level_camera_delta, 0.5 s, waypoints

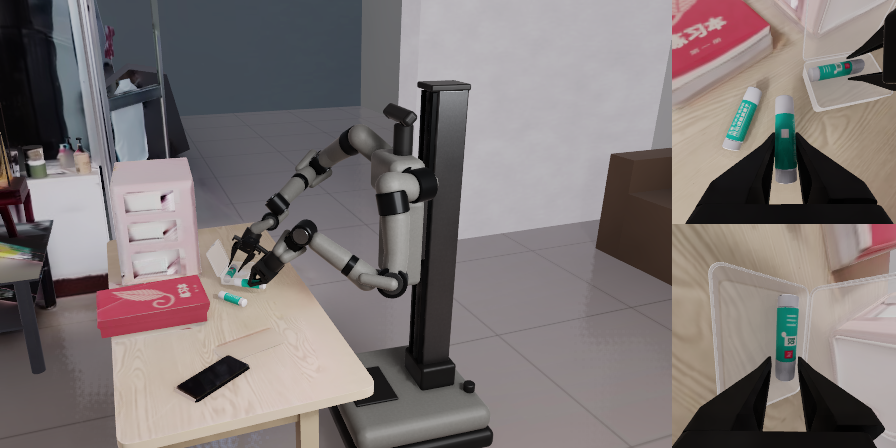R -332 799 1778, -49 83 -26, -87 -50 4, 32. L -251 778 1622, -65 73 22, 31 -1 95, 24. Base. Camera 824, 0 34 94, 100 0 0

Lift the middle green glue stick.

R516477493500500501499 L493484486502539499488 B500500501
